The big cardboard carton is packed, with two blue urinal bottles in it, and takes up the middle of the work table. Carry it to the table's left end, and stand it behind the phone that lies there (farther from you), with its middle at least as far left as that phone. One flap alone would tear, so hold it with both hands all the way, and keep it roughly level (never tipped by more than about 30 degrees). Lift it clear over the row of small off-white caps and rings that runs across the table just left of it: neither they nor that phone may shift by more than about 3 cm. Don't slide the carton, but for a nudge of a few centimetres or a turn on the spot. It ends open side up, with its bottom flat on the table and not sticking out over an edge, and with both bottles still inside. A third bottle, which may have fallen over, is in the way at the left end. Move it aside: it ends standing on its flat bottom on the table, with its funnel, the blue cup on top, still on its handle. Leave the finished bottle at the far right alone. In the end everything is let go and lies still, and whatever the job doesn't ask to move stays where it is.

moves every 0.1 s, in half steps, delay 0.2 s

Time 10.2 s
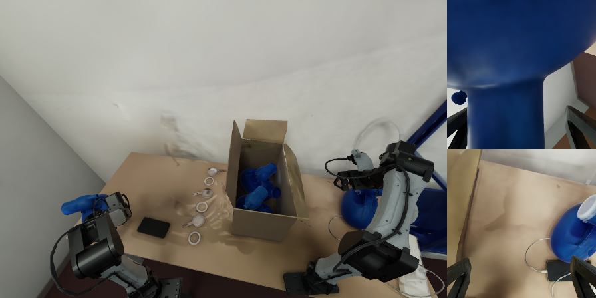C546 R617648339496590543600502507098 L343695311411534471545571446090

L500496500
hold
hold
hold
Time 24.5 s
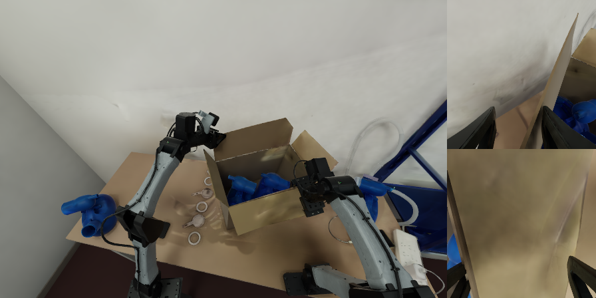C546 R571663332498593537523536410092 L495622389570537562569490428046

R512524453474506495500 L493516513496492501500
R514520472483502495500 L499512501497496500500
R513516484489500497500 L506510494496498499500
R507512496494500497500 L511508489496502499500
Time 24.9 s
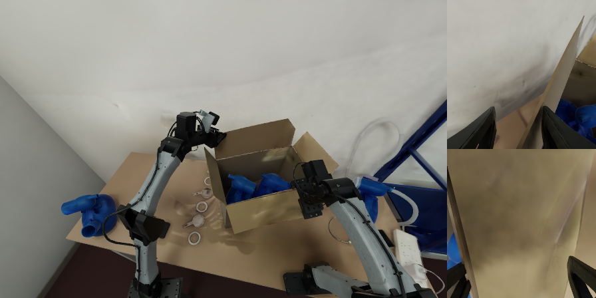C546 R570663331499593537521536409092 L495622390569536563569490428046

R508512494494500497500 L510508487
R508512494494500497500 L510508487
R508512494493500499500 L510508487
R508512494493500499500 L510508487
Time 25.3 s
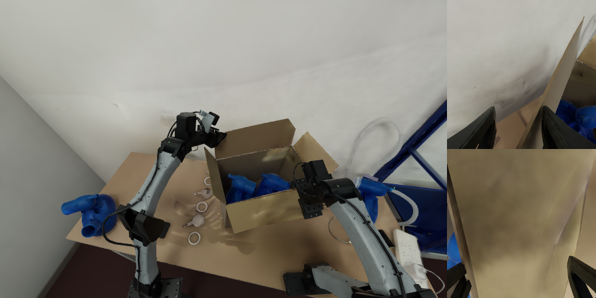C546 R570663331499593537521537409092 L495622390570535563569491428046

R508512494493500499500 L510508487
R508512494493500499500 L510508487
R507510493493500499500 L510508487
R504510493493500499500 L508508489
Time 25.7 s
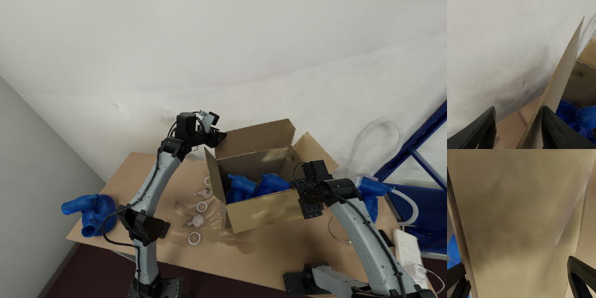C546 R570663331498593538521537409092 L495622390570535563569491428046

R504510493493500499500 L508508489
R504510493494502497500 L508508489
R504510493494502497500 L508506489
R503508491494500497500 L507506490
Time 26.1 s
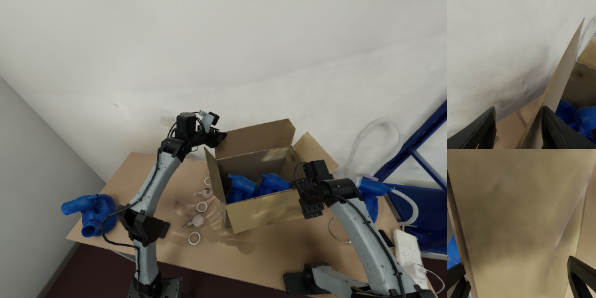C546 R571664331498593537521537409092 L495622390569535563570490429046

R503508491494500497500 L508502491
R501508493494500497500 L507500493
R501508493494500497500 L507496493
R501508493494500497500 L507492496
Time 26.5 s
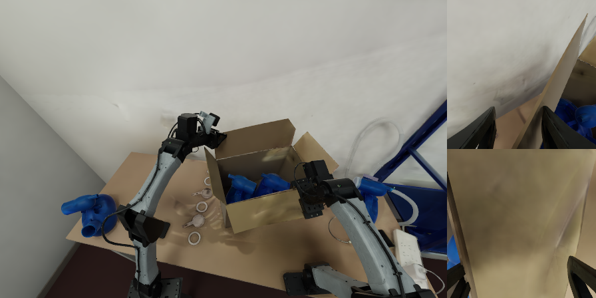C546 R571664331498593537521537409092 L495624390568537563571489430046

R501506493 L507490496503504497500
R500506492 L506488497506504497500
R500506492 L507486498506504497500
R500506492 L504484499506504497500
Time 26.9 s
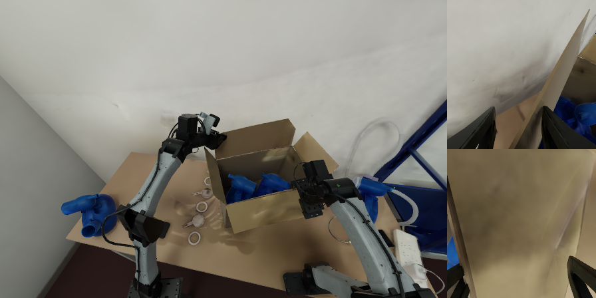C546 R571664332499593537521536409092 L495625389568539562571488430046

R500506492 L503480500506502497500
R500506492 L503482500507502498500
R499498499499500499500 L497478494507502498500
R497488506503500500500 L491474489506500497500
R496454510518500501500 L476466473506500497500
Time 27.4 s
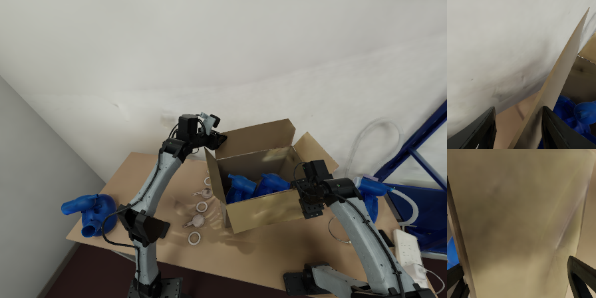C546 R571664332499593537521536409092 L496626389568539562570488430046

R496418513535500504500 L461454457506500497500
R496382527551496508495 L441438440506500497500
R495348543569490512495 L433420429507502496500
R498326574584478514489 L446428412499496496500
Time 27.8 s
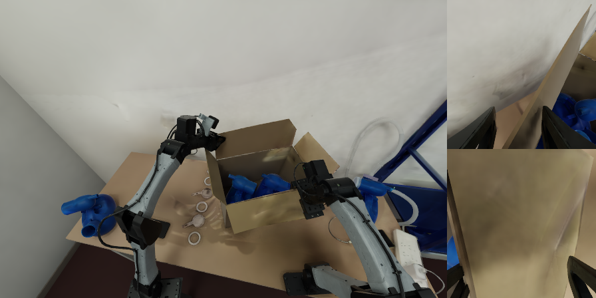C546 R572663330501593537521536409091 L493625387568539562571488430046

R497320600591464516491 L465450401489490497500
R499308616598452506487 L488478386472474498500
R499294619606442494491 L504496375462460496500
R503288612613436479488 L497506369459446496494
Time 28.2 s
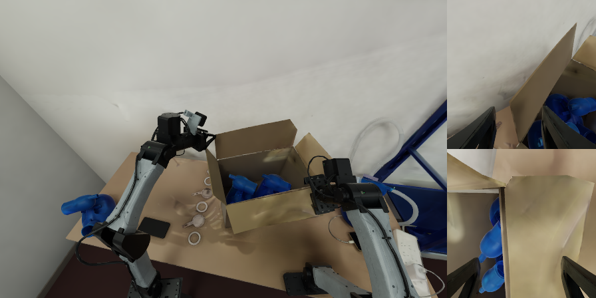C546 R578650332499585553519552417078 L485613376566536566573489433046

R510286602615436464492 L473510370462436496494
R515296596618436453488 L438510383470428496495
R517302589619438443492 L418510392477424495500
R520322586618440436489 L417516413487422493500
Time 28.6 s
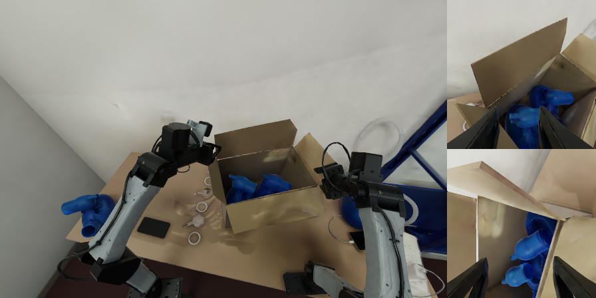C546 R586636342492567574532572438063 L490611355555545570583478448039

R520336580616440429493 L424522432494420492500
R519352566615442419489 L443536461501418490500
R528366555616450406493 L456544479505416489500
R529386534613456398490 L467544488517420486494
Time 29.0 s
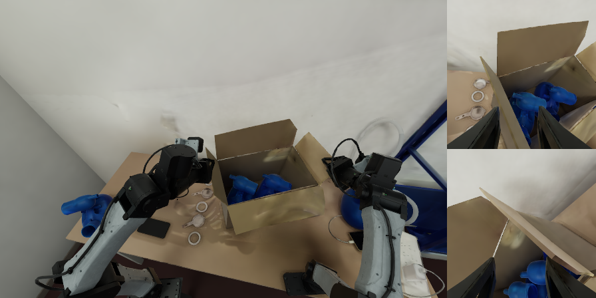C546 R594631352485544589551580469049 L484612339535548581593473476038

R528402514610462390493 L473536488528424480494
R517406500600468397494 L476522490529436481500
R508408491588474404500 L472498492531450480500
R498402490572482423500 L469480498525464483500
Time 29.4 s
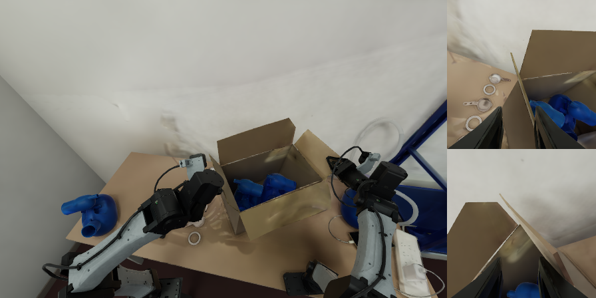C546 R601633356479521596572570500036 L484622335509543590595470504033

R493398493557488441500 L472488500517476491500
R489396495549490453500 L476488499511484494500
R489398495545492457500 L477492497507488498500
R484404496540492461500 L480494495504492499500
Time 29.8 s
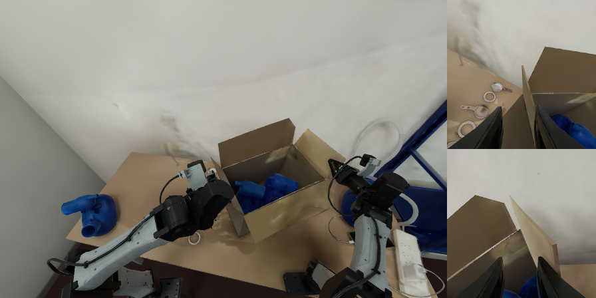C546 R603634356476509597583554515035 L483621335499534594591462515033

R483406495539490463500 L482496496503492500500
R480410495536490466500 L484498496
R480416495534490471500 L486500495
R483424495531492474500 L491500494
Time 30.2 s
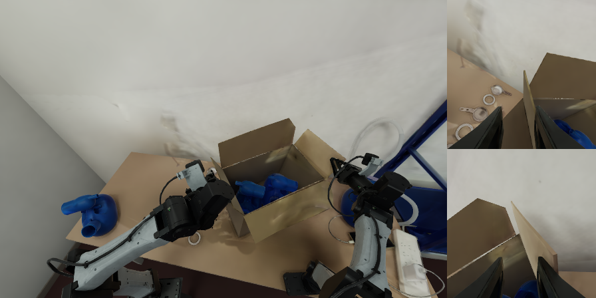C546 R604631356477506597586548517035 L482620335496531595590459517033

R483438495525492480500 L494502497
R487454496520494483500
R490466496514498488500
R494476497511500491500
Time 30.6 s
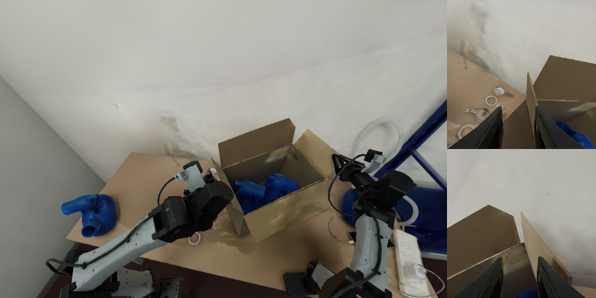C546 R603625356475500597589540523035 L481620335495531595590460518033

R499486499507500496500
R500492497
hold
hold
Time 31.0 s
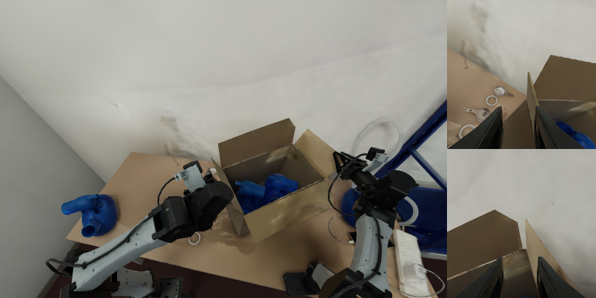C546 R603622355474496596590534526035 L481620335494531595590460518033

R500504500
R500506500
R501506501
R501506501
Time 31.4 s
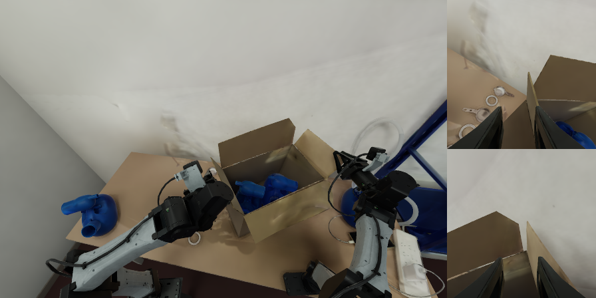C546 R602621355473495596590533527035 L481620335494531595590460518033

R501506501
R501506501
R501506501
R500506500
R504502504 L510500493499502501500
R507498507499496501500 L515500487497504500500
R516488515499490501500 L531500474494504500500
R524476524500486500500 L545498465494504497500
R533476526500484500500 L553498460491504497500
R531484525501482499500 L547502457491502497500
R526500522503480497500 L539502457492500500500
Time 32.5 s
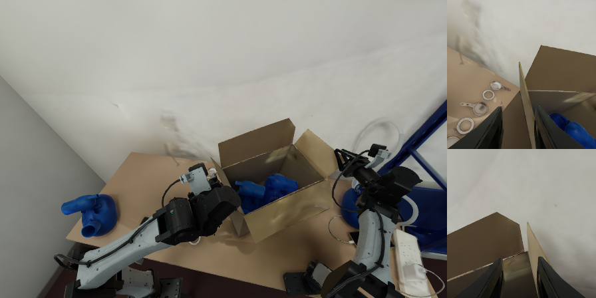C546 R605620358469496595588535530035 L487620330499534594591461515033

R526510522503480497500 L535502456492500500500
R520510517504484496500 L525502466494498500500
R516504513506486494500 L515502473
R509492506507492493500 L503502486499494501500
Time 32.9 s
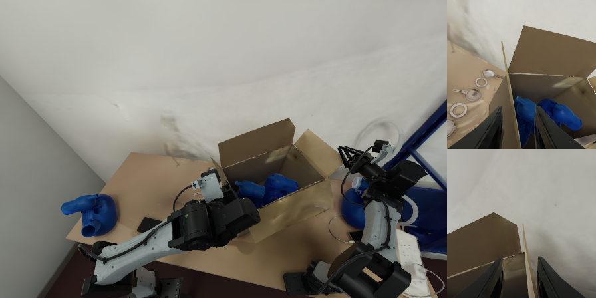C546 R610622362461496592585538537035 L496620323504539592591460513033

R504486501507494493500 L497500494500494503500
R506486500506498494500 L494498500501494501500
R507490501504500496500 L494496500
R510492501 L496496501
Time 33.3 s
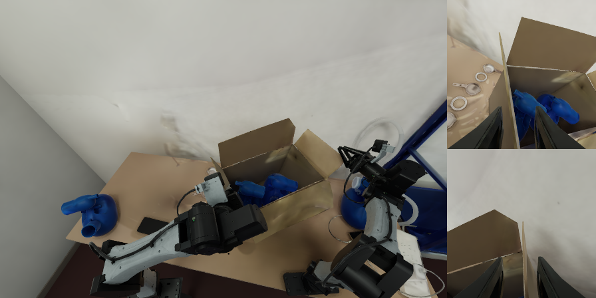C546 R610623363457496590583537542035 L498621320504541591591460514033

R509492503 L499496501
R509494503 L500496503
R506498503 L500496503
R504502501
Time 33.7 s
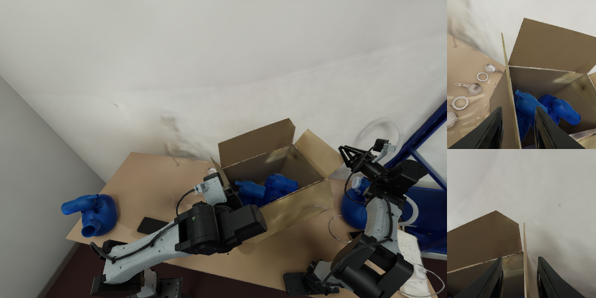C546 R610621363456495590583535543035 L497621320503541591590460515033

hold
hold
hold
hold
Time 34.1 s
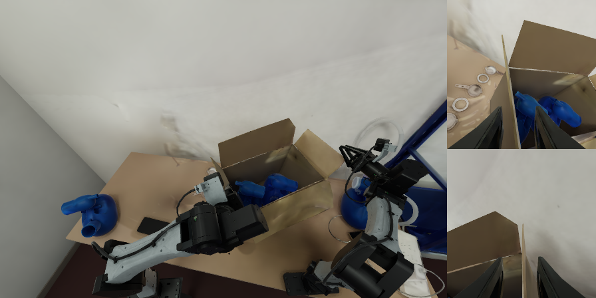C546 R611621363457495590584535542035 L497621321502540592591460516033

hold
R497512503 L503512503
R494522506 L504524504500498500500
R490542507 L509544508497494500500
R485560507 L510552513497492497500
R483570506 L512556517497488494500
R477562503 L516562518496488496500
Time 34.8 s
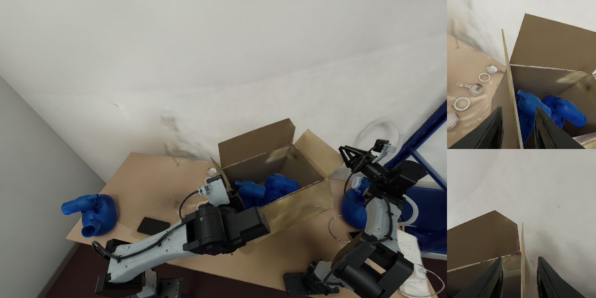C546 R611624363457495590584534543035 L498625321500541591591462517033

R479546502503500497493 L513554518497488494494
R482532499504502496493 L512548517496488496494
R484516499506502494500 L506532511497492497500
R486510500 L503520508497494497500
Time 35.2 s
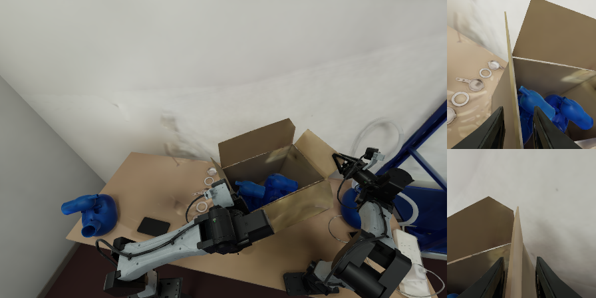C546 R609633363456496590583537542030 L500632323496542591590462521028

R489504500 L497512506
R489504500 L497510506
R489506500 L497510506
R489506500 L497508506
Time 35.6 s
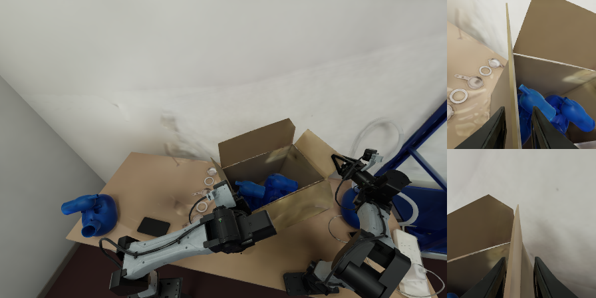C546 R609634363457495590583536542028 L501634323495542590589460523027

R490504499 L499508504
R494498497 L500508503
R497496497 L501508501
L500506500
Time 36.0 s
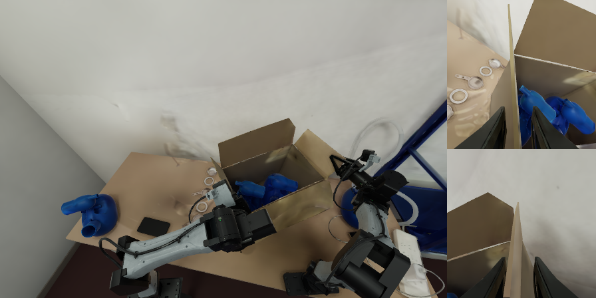C546 R608635363457495590584535542028 L501635324494542590588460524027

L500506500
L501506499
hold
hold
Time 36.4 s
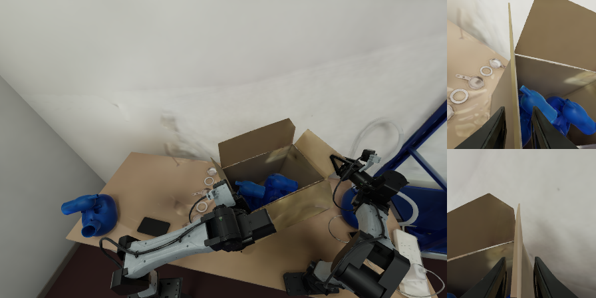C546 R608635363457495590584534542028 L501635324494543590588460525027

hold
hold
hold
R500502500499500501472 L499500499501500501473
R500500500499500501472 L499500499501500501473
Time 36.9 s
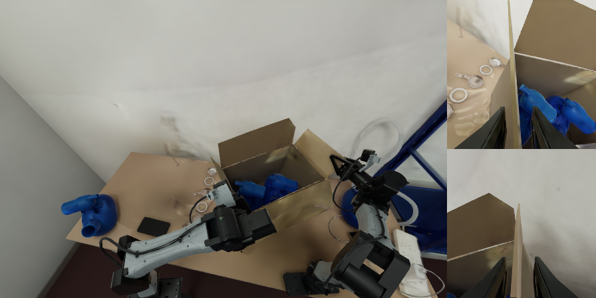C546 R608635363457495590584534542028 L501636324494543590588460525027

R500500500499500501490 L496502501500500503489
R500502500500498500495 L499502499500504508500
R500502500500498500495 L499502499500504508500
R499502499500498500495 L499502499500504508500
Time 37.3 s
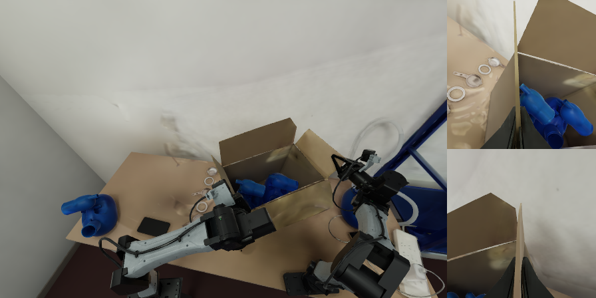C546 R608635363458495591584535541006 L501635325494543590586457526004

R500504489500504500495 L492502506500504508497
R503506477500508500495 L486500514500504508497
R502504463500516500495 L479498524500504508496
R501502453500518500495 L472496534500504508496
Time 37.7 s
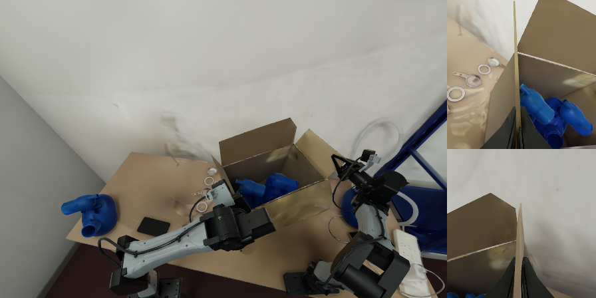C546 R608635363459494591585535540006 L501635325495543590586457525004

R499498449500520500495 L469490540500508508497
R498494451500520500495 L472484543502512507497
R498488456501516501495 L478478540503514506497
R499482460501516501495 L482472538504514504497
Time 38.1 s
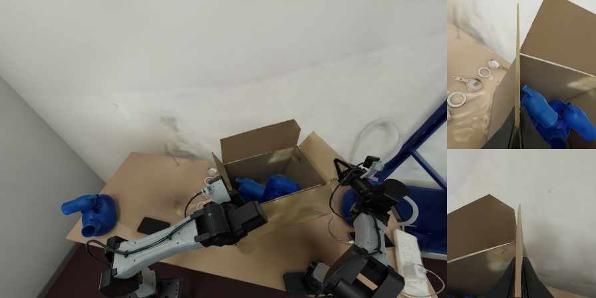C546 R608635357469494595588534532006 L498635328497543590588459522003

R500474466504514501495 L485464533506510503497
R500466469506512500495 L485458527507510504497
R500456475508508500495 L488452519509506503497
R498446479510506498495 L487446513510504501497
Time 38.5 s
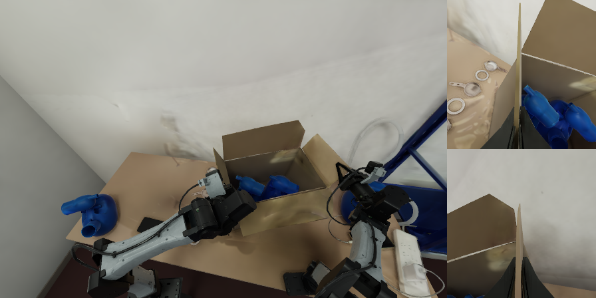C546 R608635352476494597590535524006 L496635333503544590590461517003

R497438480513506498495 L487440510510502501497
R496428482513504498495 L487432507511500500497
R496422485514504497495 L487428504511500500497
R494416486515502496495 L487428504513498498497
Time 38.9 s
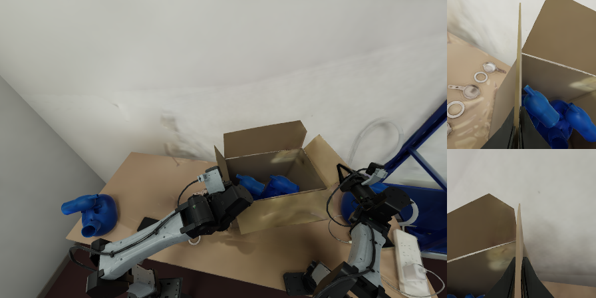C546 R608635351479495598590537521006 L496633334504545589591462515003

R494416486517502494495 L487434504514498497497
R494418486518502493495 L487440504514496497497
R494418486518502493495 L487446504514496497497
R494418486518502493495 L487446504514496497497
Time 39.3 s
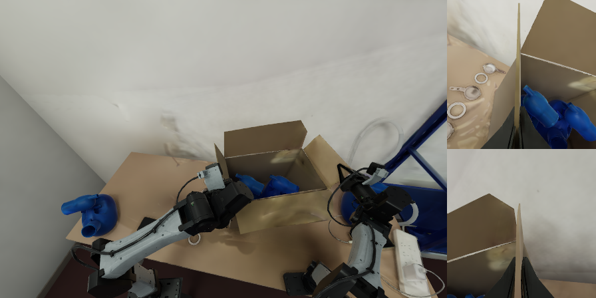C546 R608634351479496598590539521006 L496630334505546589592463514003

R494418486520502491495 L487448504515496496497
R494418486520502491495 L487448504515496496497
R494420486520502491495 L487452504513496496497
R494426486520504491495 L487456504513494496497
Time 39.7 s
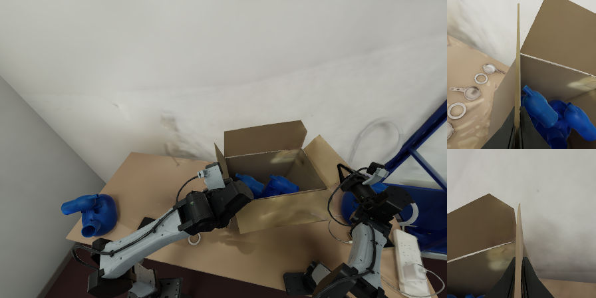C546 R608634351479497598589540521006 L496629334505546589592463514003

R494442489517502491495 L487468504511494497497
R494462492513502493495 L489482503508494497497
R496474496510502493495 L490492504506492497497
R497480497507502493495 L492496506504494499497
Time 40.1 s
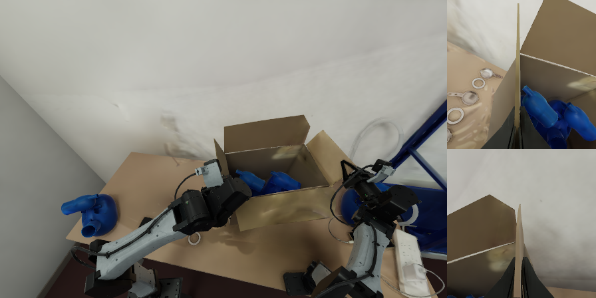C546 R608627350480492598590539522006 L496624334507543590592462511003

R497484497507502493495 L492498506504494499497
R497486497504502493495 L493500504504494499497
R499490499504502493495 L493500504503494500497
R499494499503500494495 L493500504503494500497
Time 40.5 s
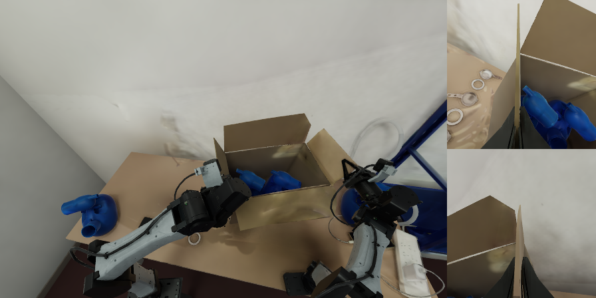C546 R608626350480490598590538522006 L496624334507542591591461511003

L493502504
L494502503
L494500503
L494500503
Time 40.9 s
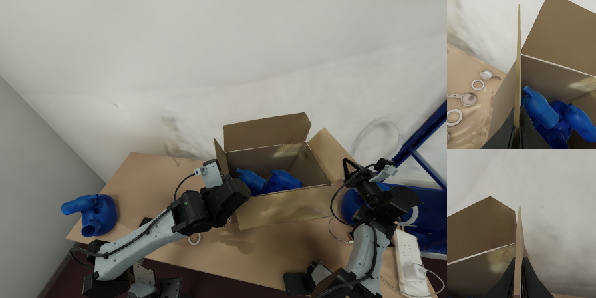C546 R608624349481489598591536522006 L495624334506541591591461512003

L494500503
L494500503
L494500503
L494498503
L494498503
L494498503
R492500503 L487496504
R483500506 L477496506
R459496513 L452490509501496501497
R434490519499498499495 L428484511
R403484525499496499495 L398472510500496500497
